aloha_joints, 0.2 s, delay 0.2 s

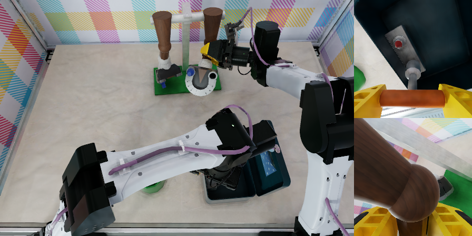R joints 9 128 91 19 -62 47, 531 -79 175, 31 94 -14, 40 -26 -88, 29. L joints -67 125 114 -79 -2 -45, 166 -84 101, 2 1 -100, -37 -93 -2, 64. Camera 1 -3 701, 49 2 -87, 0 -100 -2
[-1.168, 2.183, 1.993, -1.382, -0.029, -0.794, 0.68, 0.164, 2.237, 1.593, 0.339, -1.085, 0.822, 0.31]

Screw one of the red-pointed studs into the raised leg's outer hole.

[-1.166, 2.197, 2.075, -1.466, -0.024, -0.785, 0.66, 0.164, 2.237, 1.593, 0.339, -1.085, 0.822, 0.00]
